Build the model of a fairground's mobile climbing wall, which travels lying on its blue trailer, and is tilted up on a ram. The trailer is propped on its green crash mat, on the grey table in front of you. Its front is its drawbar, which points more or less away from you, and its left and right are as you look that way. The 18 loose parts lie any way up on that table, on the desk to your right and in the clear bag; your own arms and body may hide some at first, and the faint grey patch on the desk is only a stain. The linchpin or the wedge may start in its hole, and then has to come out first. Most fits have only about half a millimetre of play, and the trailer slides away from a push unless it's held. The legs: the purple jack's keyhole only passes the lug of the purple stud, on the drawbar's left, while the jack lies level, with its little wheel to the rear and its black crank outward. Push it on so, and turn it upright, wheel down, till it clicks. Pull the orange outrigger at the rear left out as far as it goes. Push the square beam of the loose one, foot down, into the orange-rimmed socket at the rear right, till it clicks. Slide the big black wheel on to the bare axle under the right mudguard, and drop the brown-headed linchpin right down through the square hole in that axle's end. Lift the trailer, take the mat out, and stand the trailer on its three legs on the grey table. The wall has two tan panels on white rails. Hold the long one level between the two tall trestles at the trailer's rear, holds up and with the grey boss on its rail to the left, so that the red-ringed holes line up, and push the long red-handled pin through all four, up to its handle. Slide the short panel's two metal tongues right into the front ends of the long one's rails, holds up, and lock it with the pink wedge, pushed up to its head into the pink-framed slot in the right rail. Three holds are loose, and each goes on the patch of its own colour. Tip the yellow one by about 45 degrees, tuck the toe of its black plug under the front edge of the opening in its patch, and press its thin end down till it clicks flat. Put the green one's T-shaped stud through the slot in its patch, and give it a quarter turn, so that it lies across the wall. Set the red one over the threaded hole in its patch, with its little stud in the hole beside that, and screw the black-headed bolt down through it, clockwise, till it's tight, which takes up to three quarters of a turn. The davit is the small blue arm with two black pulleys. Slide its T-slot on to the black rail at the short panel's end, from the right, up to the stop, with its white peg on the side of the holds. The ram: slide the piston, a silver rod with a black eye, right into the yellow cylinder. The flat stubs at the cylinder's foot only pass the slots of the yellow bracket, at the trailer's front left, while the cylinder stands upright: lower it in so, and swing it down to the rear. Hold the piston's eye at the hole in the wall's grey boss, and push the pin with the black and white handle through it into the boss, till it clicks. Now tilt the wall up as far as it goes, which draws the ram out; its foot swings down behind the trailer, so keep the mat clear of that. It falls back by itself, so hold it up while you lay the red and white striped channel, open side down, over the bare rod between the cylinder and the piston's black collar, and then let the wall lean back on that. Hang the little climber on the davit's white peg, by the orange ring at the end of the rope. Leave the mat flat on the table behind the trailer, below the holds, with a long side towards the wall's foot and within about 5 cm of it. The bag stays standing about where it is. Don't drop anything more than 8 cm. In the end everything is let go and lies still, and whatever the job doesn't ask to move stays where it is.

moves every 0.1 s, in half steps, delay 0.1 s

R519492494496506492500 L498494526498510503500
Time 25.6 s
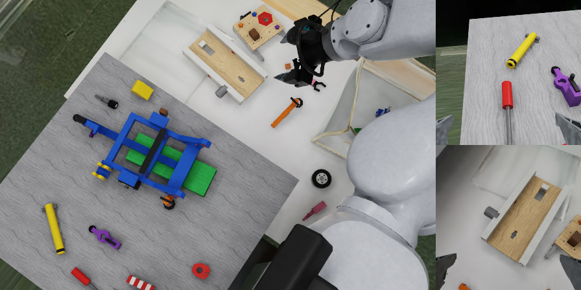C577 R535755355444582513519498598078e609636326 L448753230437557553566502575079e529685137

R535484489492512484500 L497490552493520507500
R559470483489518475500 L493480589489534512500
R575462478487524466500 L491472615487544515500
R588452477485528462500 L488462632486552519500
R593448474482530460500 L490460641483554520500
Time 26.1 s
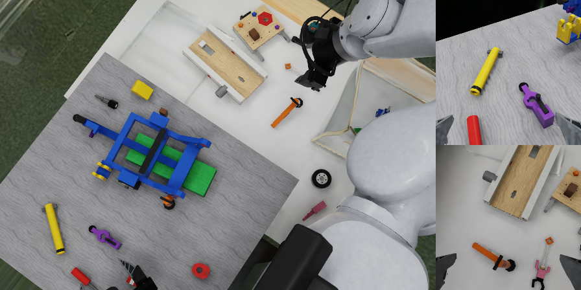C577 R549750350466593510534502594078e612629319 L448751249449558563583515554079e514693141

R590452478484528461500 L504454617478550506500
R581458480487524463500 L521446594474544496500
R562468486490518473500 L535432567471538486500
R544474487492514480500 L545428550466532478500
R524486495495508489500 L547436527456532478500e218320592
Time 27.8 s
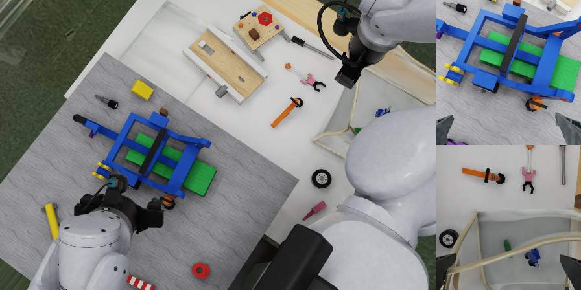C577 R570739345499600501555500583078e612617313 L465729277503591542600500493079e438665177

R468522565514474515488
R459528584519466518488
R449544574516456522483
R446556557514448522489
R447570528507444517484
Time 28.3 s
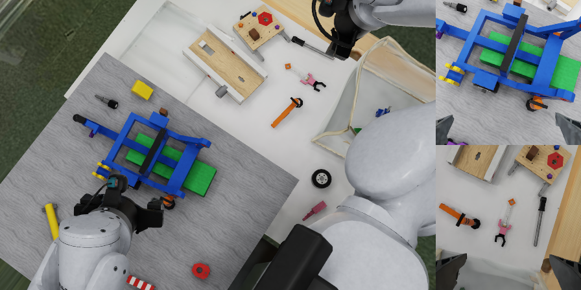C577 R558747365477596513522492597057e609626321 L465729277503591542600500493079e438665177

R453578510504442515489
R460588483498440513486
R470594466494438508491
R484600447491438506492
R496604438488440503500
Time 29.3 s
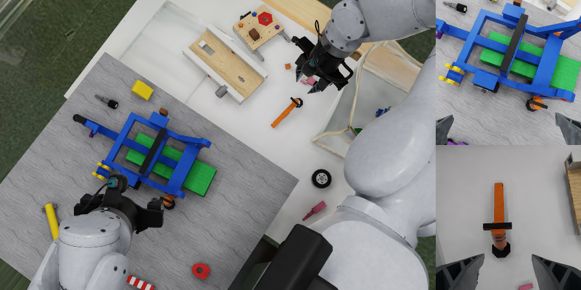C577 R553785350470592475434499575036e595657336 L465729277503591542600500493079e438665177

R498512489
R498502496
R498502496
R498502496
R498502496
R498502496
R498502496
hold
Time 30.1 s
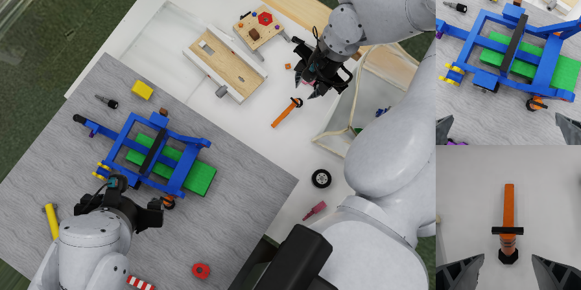C577 R553787348471592472431500572036e594661336 L465729277503591542600500493079e438665177

hold
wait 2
R498508499
R497518498
R496530495
R496538492
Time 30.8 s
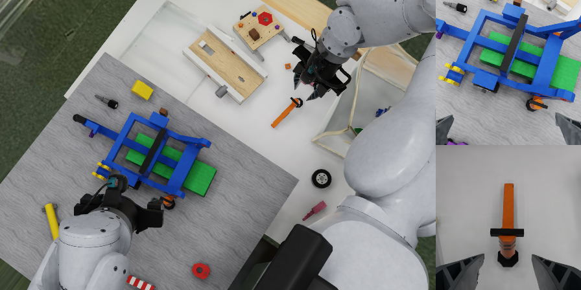C577 R552790348471592472431500573036e593662336 L465729277503591542600500493079e438665177

R494540491
R494538491
R494528491
R496518492
R498510496
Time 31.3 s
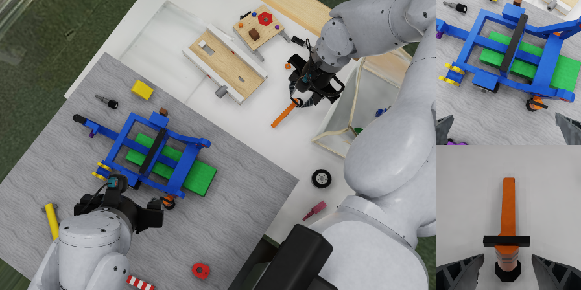C577 R551798346471591472431500573036e589669336 L465729277503591542600500493079e438665177

R500508500
R500504500
hold
R501500498500498500465
R503500500500498500465
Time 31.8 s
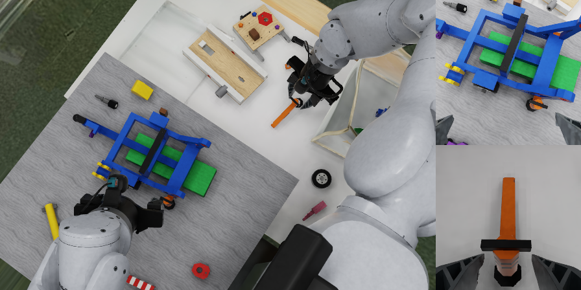C577 R550799346471592472431500572021e589670336 L465729277503591542600500493079e438665177

R500500500500498500479
R502500501500498500486
R500500500500500500486
R500500500501500498486
hold
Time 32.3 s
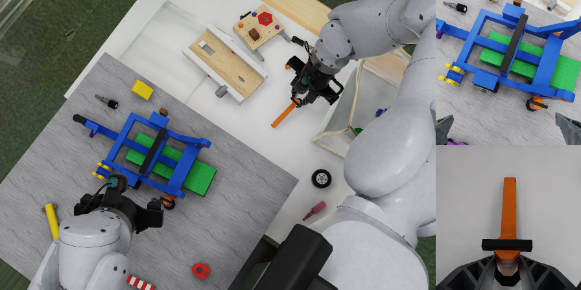C577 R550799345471591472431500572015e589670336 L465729277503591542600500493079e438665177

hold
hold
hold
R502486501 L500510510506506499493
R502470501 L500520517510512497493
R495448504499500502490 L502536524515516493483
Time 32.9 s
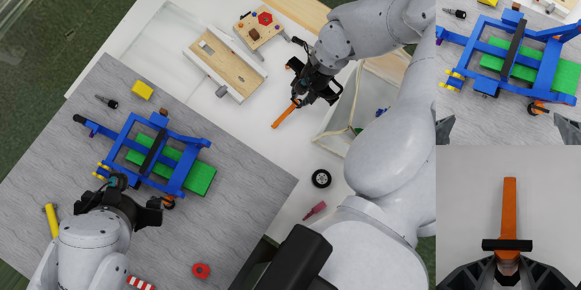C577 R550798345472592472430501572014e590669336 L465730279504589545599500489075e438666177

R489434505498498503490 L500546534520520492486e496486502
R451420496493490507490 L501556536520524492478e495488511
R418412487487484511490 L495556538524526495484
R391410483485482517490 L499554539522524494480
R392412481485482517490 L501554533519522494487
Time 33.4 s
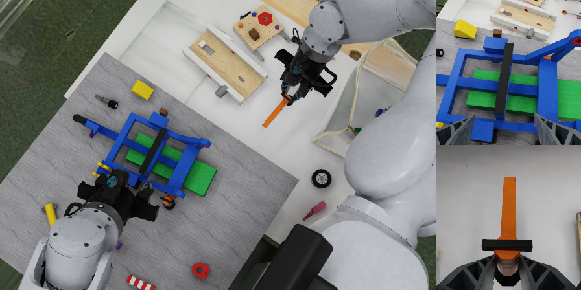C577 R540780341471588462424503565014e592661337 L465741290521577560595499468043e438666178

R385426478484480518490 L503540527515518496487
R376440474483478517490 L500532517510512497492
R378456474483478517490 L503516510505508496500
R383466474483478517490 L502508501
R409478479486484512490
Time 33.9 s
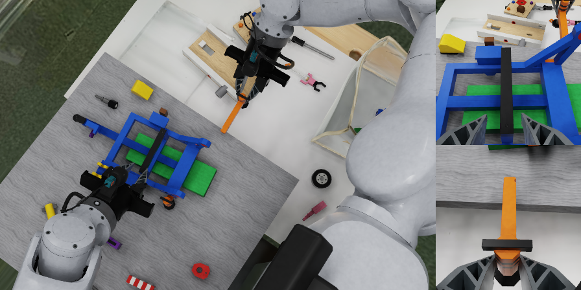C577 R512764334470575442412502548014e583666340 L465748295531570564590500457026e438670183

R426482483490488510490
R461490492495494506490
R481496499
R496498502
hold
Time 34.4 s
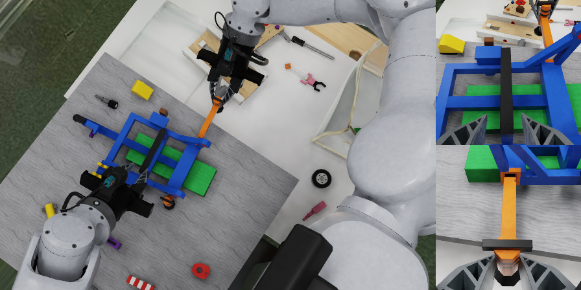C577 R503763332470572437410500543014e575671341 L465748295531570564590500457026e438670183

R497498500
R497498500
R497498500
hold
L504506505
L508514513
L510522520
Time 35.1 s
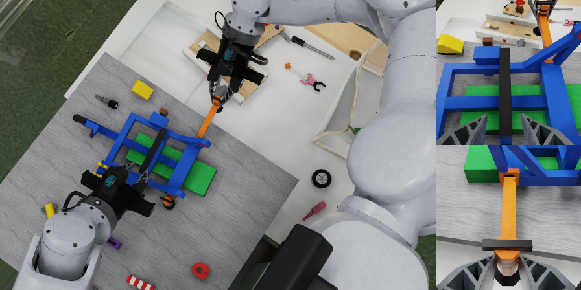C577 R502762332470572437410500543014e575671341 L466749296531570564590500456026e438671185

L512526524
L510522520
L507516515
L501508508
L501504506
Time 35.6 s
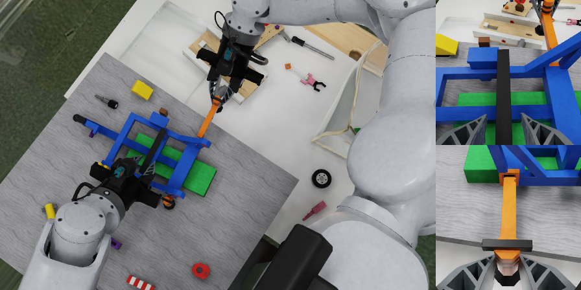C577 R502762332470572437410500543014e575671341 L469754300531570564590500456026e438673189

hold
hold
L497500500499498502474
L497500500499498502474
L502500501500500500488
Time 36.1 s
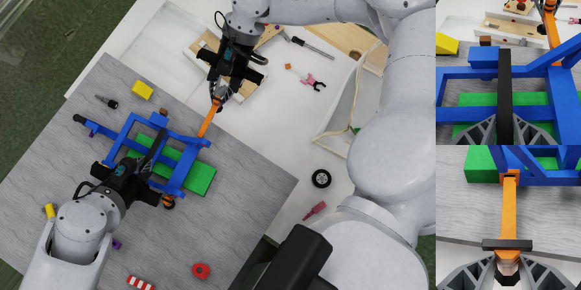C577 R502762332470572437410500543014e575671341 L468754300531570564590500457012e439674190

L500500500500500500489
L500500500500500500489
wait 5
R498502499
R500506497
R501508498
R504510498
R504510498
R504510498500498500490
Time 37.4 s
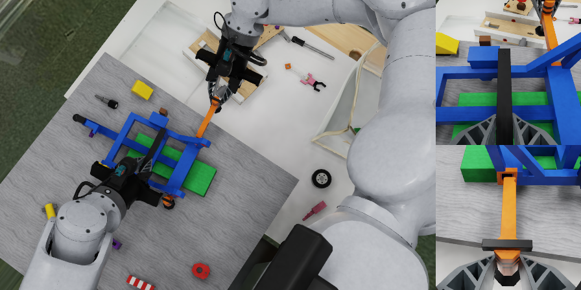C577 R502763332469571437410499544014e575672340 L468754300531570564590500457012e439674190

R504510498
R505510496
R505508496
R504506495
R502504494
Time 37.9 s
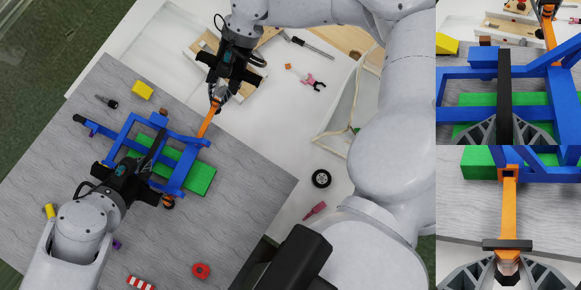C577 R502765332469571437410499543014e574673340 L468754300531570564590500457012e439674190

R503504492
R503506492
R503506492500500500490
R502504494
R505504496
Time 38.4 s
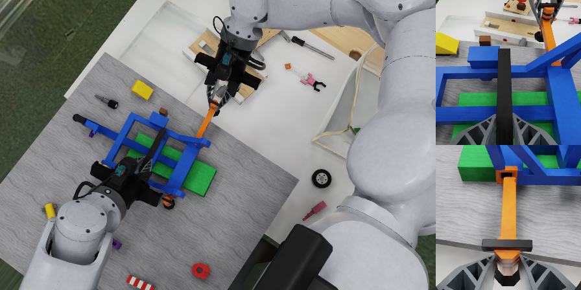C577 R501765331468571437410498543014e574673340 L468754300531570564590500457012e439674190

R507504497
R507504497
R506502499
R506502499
R506502499
R506502499
R506502502
R506502502
R504502501
R504502501
R504502501
R504502501
R504502498
R502502497
R499502494
R499502494
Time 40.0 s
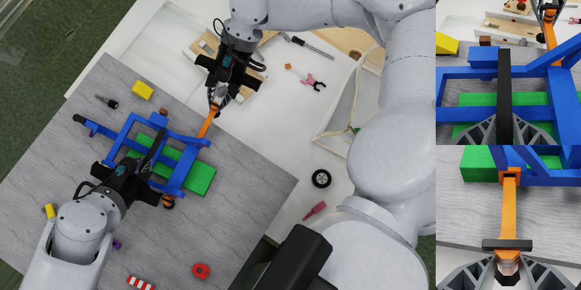C577 R501765330469571437410498543014e574673340 L468754300531570564590500457012e439674190

R500502493
R500502493
R500502493
R499502492
R500502490
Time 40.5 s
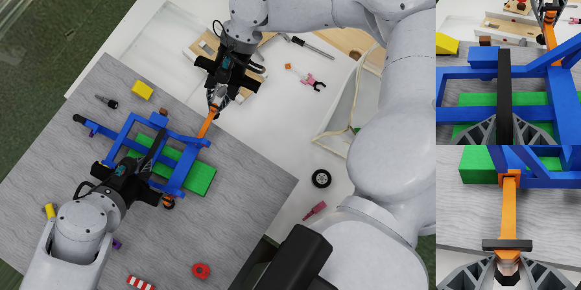C577 R501765329468571437410498543014e575673340 L468754300531570564590500457012e439674190

R500502490
R500502490
R499502492
R500502493
R500502493
R500502493
R500502493
R500502493
R500502493
R500502493
R500502493
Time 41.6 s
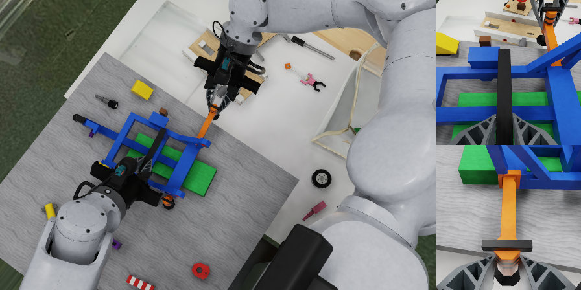C577 R501765329469571437410498543015e575673340 L468754300531570564590500457012e439674190

R501502496
hold
hold
R499502494
R497502488
R495502484
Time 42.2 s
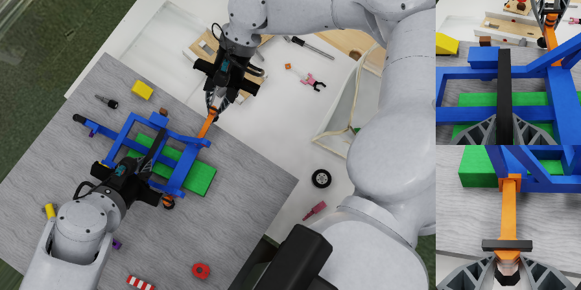C577 R500765327468571437410498543015e575673340 L468754300531570564590500457012e439674190

R495500486
R497500490
R497500490
R497500490
R497500490
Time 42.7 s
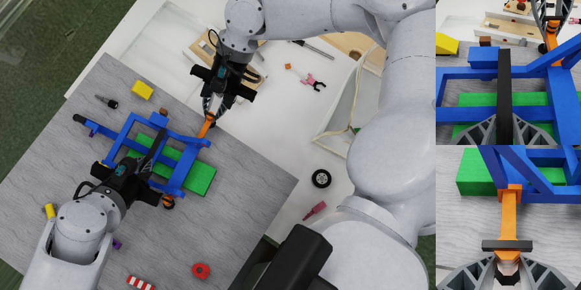C577 R499765324469571437410499543015e575673340 L468754300531570564590500457012e439674190

R497500493
R497500493
R499502494
R499500494
R499500494
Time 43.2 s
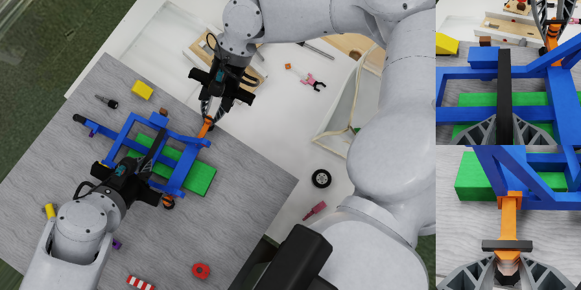C577 R498765322469571437410498543015e575673340 L468754300531570564590500457012e439674190

R499500494
R499500494
R499500494
R499500494
R497500493
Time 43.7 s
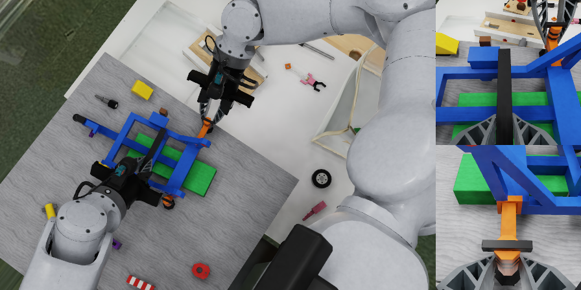C577 R497765321469571437410499543015e575673340 L468754300531570564590500457012e439674190

R497502493
R497502493
R499500494
R499500494
R499500494
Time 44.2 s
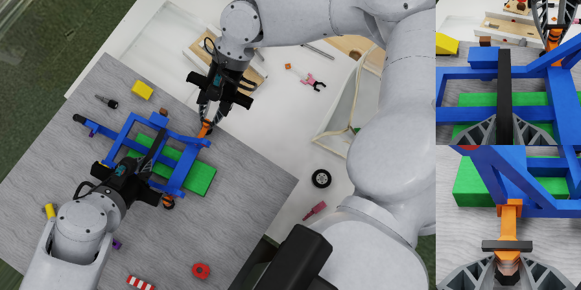C577 R497765321469571437410499543015e575673340 L468754300531570564590500457012e439674190

R499500494
R499500494
R499500494
R499500494
R499500494
R499500494
R499500494
R499500494
R499500494
R499500494
R499500494
R499500494498500499514
R499500494498500499512
R498500496499500502509
R498498503
R496498505
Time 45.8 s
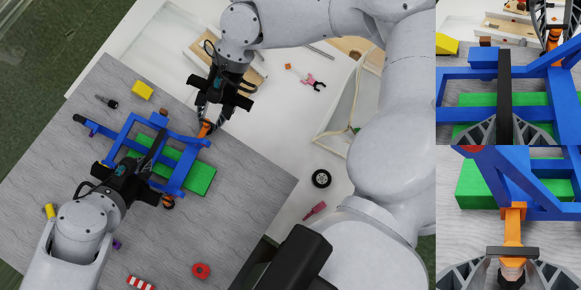C577 R497766319469571436410499543025e575673340 L468754300531570564590500457012e439674190

R496496505
R496496505
R496496505
R497498508
R497498508
R497498508
R498498506
R496498505
R496496505
R496496505
R496498505
R496498505
R496498505
R496498505
R502488514
R506476522
R511456533
R514442535
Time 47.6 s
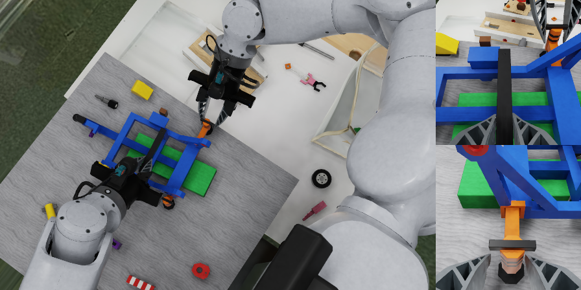C577 R499762322469570436410500543025e574672340 L468754300531570564590500457012e439674190

R471448536502500501505
R428458534500500500505
R396474528500500503506
R391488527
R418496517
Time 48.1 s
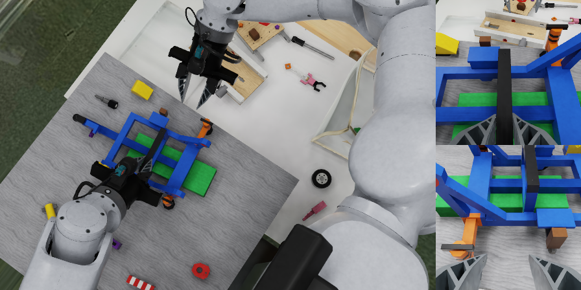C577 R486754330469571437410500544032e569672342 L468754300531570564590500457012e439674190

R443496511499498502500
R472498504
R487498501
hold
hold
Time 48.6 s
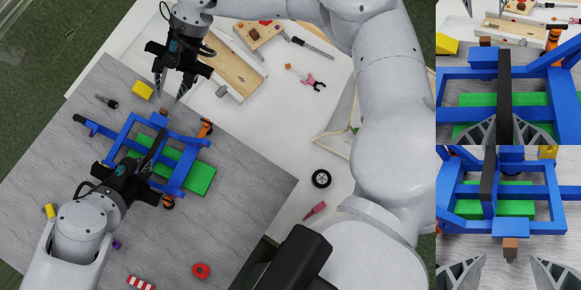C577 R477754332469570436410499543033e558675341 L468754300531570564590500457012e439674190

hold
R496506495
R496514492
R493526485
R495536484
R494536481500500497500
R494532481
R495522484
